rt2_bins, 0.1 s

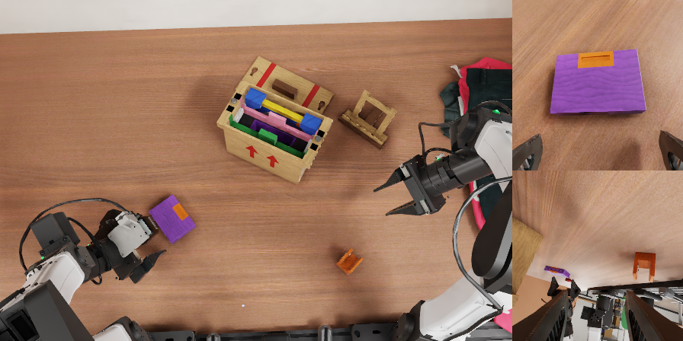R 257 -227 101, -14 67 -73, -88 -42 -23, 45. L 221 246 29, 47 -53 -70, -80 -60 -9, 90. Camera 24 31 896, 36 -1 -93, -4 -100 0

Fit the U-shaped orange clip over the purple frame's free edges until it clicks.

0 128 128 128 128 128 128 131 128 128 128 127 128 128 1
